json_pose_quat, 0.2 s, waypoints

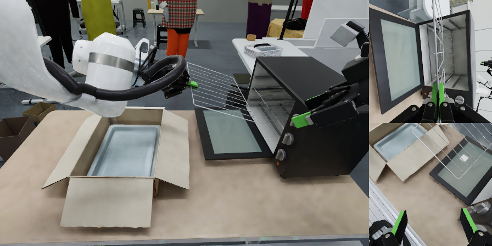R 282 -251 324, 46 48 -74, 72 -69 0, 87. L 534 -37 263, 29 -88 -37, 0 -39 92, 4. Camera -67 24 568, 79 -5 -61, -4 -100 3
{"right": {"position": [0.282, -0.251, 0.324], "rotation": [0.142, -0.859, -0.364, -0.330], "gripper": 0.087}, "left": {"position": [0.534, -0.037, 0.263], "rotation": [0.547, 0.824, 0.082, 0.124], "gripper": 0.004}}

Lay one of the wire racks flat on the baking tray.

{"right": {"position": [0.283, -0.251, 0.324]}, "left": {"position": [0.513, 0.027, 0.260], "rotation": [0.496, 0.857, 0.072, 0.118], "gripper": 0.000}}
